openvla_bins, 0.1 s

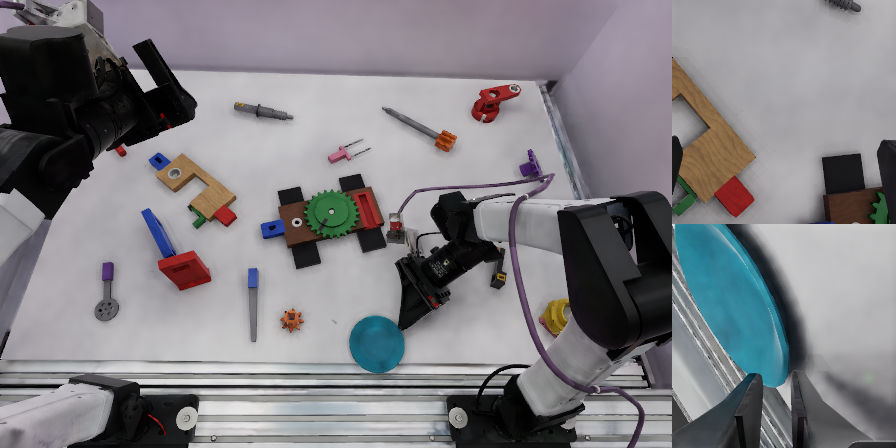R 122 171 680, -70 61 37, 51 6 86, 13. L -253 -167 552, 2 -58 81, 94 -27 -21, 87. Camera 704, 3 -46 -89

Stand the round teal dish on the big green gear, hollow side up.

126 129 128 128 128 128 39 128 128 128 128 128 128 254
